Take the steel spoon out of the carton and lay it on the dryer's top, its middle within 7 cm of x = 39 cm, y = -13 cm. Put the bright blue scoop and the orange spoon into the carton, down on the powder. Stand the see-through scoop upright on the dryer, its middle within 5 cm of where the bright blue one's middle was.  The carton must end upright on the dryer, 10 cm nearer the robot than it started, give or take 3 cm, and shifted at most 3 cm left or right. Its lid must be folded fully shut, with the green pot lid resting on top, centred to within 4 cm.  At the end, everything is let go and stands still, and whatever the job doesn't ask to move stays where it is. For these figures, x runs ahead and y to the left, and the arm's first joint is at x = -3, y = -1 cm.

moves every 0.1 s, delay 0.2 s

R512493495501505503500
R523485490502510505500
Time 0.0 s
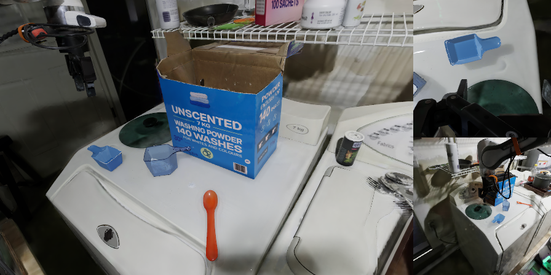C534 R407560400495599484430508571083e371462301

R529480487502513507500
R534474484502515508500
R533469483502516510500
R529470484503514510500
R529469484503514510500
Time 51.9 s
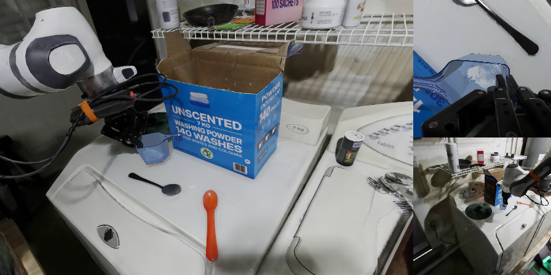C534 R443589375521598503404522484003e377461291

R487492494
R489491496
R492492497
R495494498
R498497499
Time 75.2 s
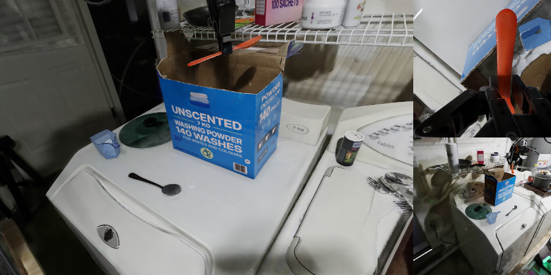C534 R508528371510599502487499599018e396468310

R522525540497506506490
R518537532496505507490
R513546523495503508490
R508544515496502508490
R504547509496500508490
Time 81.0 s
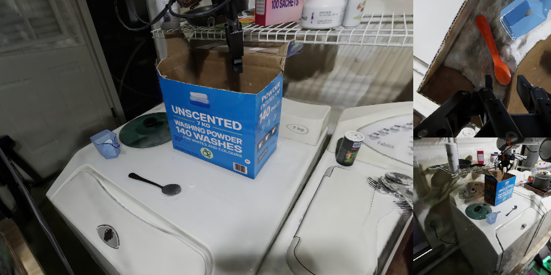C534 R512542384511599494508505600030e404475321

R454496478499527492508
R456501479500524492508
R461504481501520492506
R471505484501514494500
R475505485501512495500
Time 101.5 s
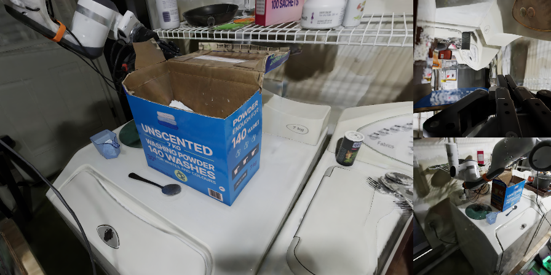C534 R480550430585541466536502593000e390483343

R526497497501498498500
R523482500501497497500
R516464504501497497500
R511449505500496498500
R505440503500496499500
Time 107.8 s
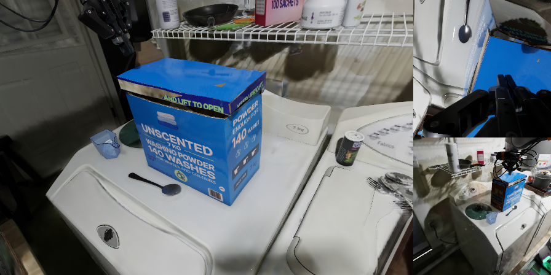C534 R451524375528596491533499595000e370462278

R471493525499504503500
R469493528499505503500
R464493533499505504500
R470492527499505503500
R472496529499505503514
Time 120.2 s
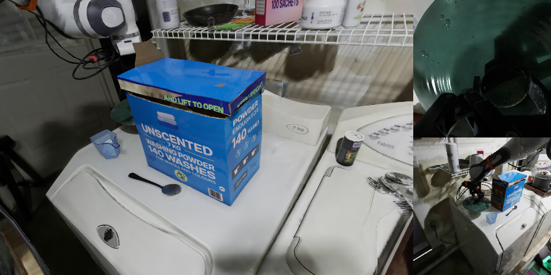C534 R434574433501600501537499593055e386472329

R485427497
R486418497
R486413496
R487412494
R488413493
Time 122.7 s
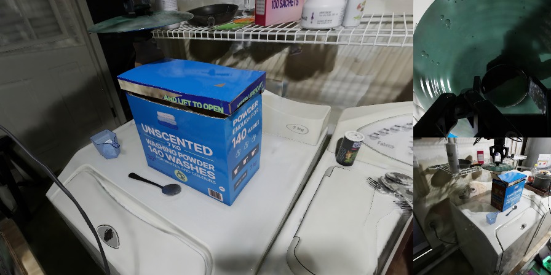C534 R461509395500600498541502591055e385464307

R525499473
R528499471501497500490
R523499476502497500490
R524500475
R525500475502497500490
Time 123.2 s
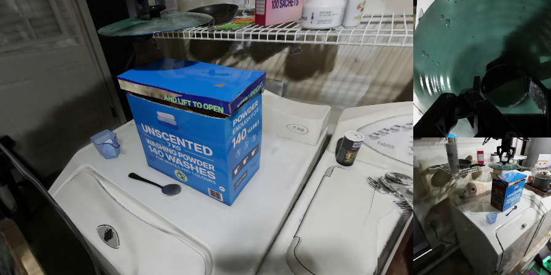C534 R472509383500600498541502591055e386464305

R529501473502497500490
R524500479502498500490
R522511483
R521522487502498499490
R519528490502497500490
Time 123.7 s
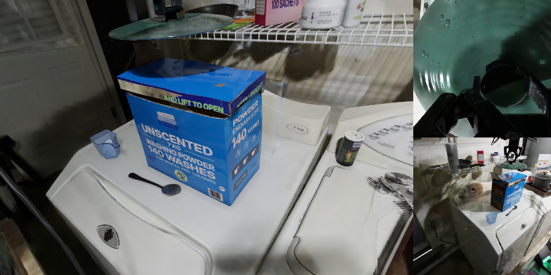C534 R482510372499600498541502591055e387464303

R511537496502497500490
R504539501502497500490
R499537507502497500490
R496526507502497500490
R494520508502497499490
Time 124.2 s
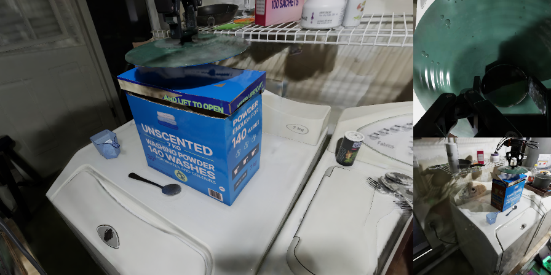C534 R487523368499600498541502591055e388464302

R494515508502497499490
R493513509502498499490
R493511508502498499490
R493509507502498499490
R493508506502498499490
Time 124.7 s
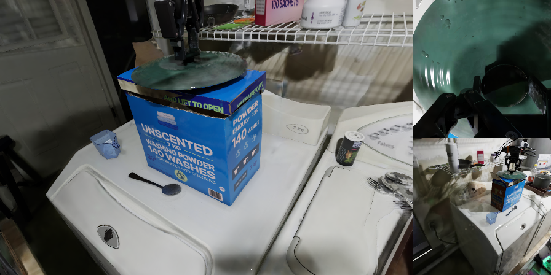C534 R486531369499600497540503592055e388464302

R493507506
R493506506
R493506506
R493506506
R493506506
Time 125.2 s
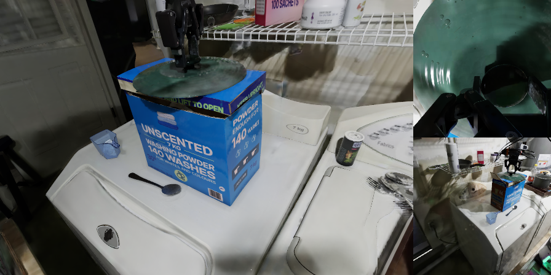C534 R486533369499600498540502592055e387464302

R493505506
R493505506
R493505506
R494505506
R495505505
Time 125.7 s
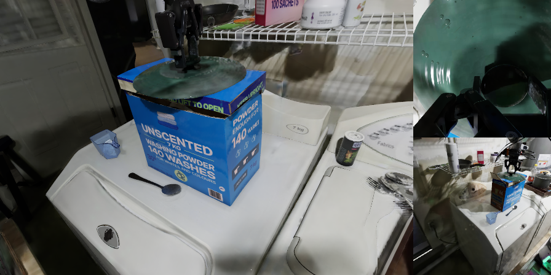C534 R486534370500600499539501592055e387463301

R496505504
R497505503
R497505502
R497505502
R497505502501501501524
R497505502501501501524
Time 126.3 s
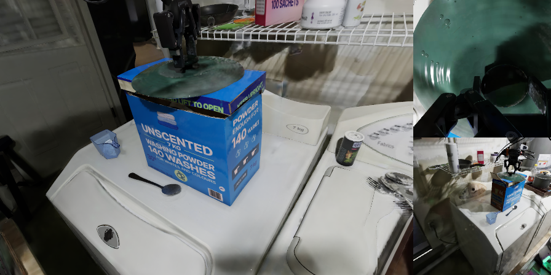C534 R485534370501600499538501592055e386463301

R497505502500501501524
R499503501500501501517
R503500498500502501508
R504498497
R505498497
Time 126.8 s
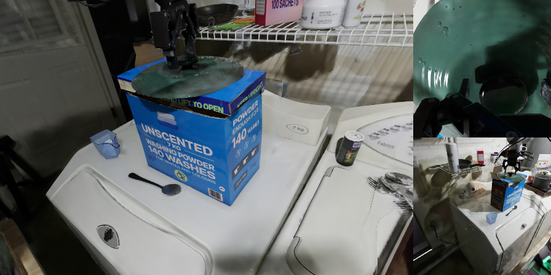C534 R483535372500600499537501593079e386463301

R505498497
R504498498
R503498499
R502498501
hold
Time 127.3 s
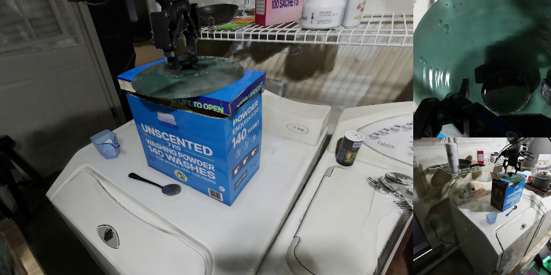C534 R484535371500600500539500592079e386463301

R498481498
R496463494
R493447491
R491438489
R492453490
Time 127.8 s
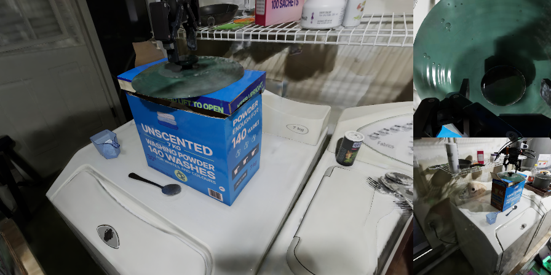C534 R484528371500600500539500592079e386463300

R494473493
R497491495
R498501497
R498503497
R499502498
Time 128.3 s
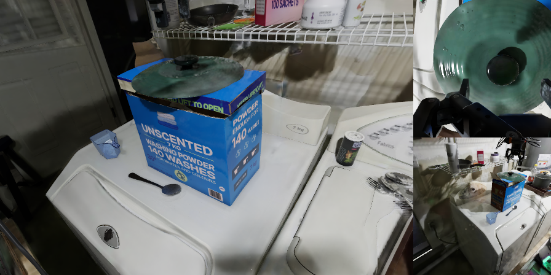C534 R482515369500600501539499592079e385463299

R499502498
hold
hold
hold
hold
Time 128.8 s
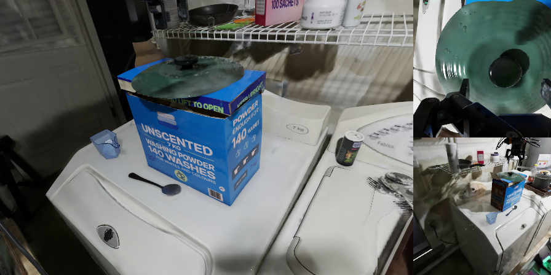C534 R482516368499600500539501592079e385463299

hold
hold
hold
hold
hold
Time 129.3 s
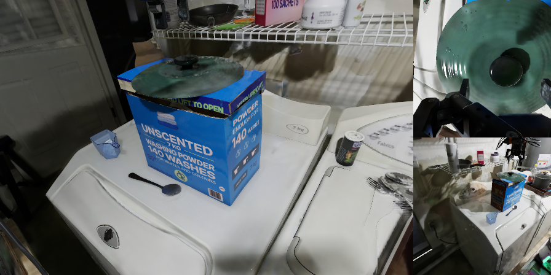C534 R482516368500600499539501592079e385463299

hold
hold
hold
hold
hold
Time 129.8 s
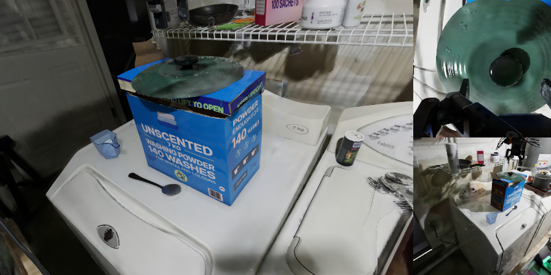C534 R482516368500600499539501592079e385463299

hold
hold
hold
hold
hold
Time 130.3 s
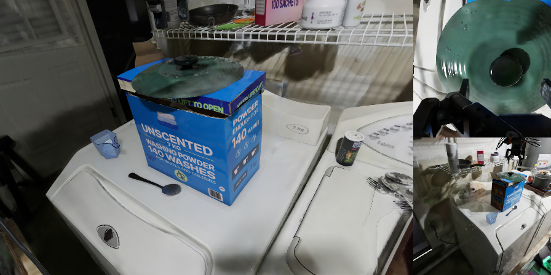C534 R482516368500600499539501592079e385463299

hold
hold
hold
hold
hold
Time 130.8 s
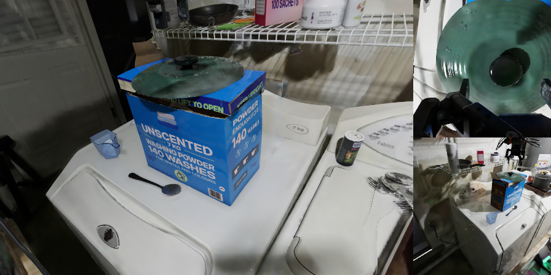C534 R482516368500600499539501592079e385463299

done
